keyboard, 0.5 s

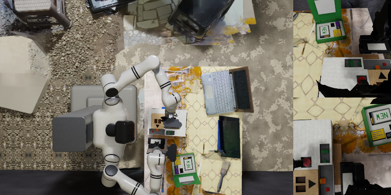R 41 1885 -346, 0 100 0, -5 0 -100, 22. L 109 1882 -201, -3 88 -47, -100 -1 6, 0. Camera 1998, -1 100 -3, 100 1 0

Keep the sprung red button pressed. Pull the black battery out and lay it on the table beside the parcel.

R> d2 f38 s26 x14 L> f1
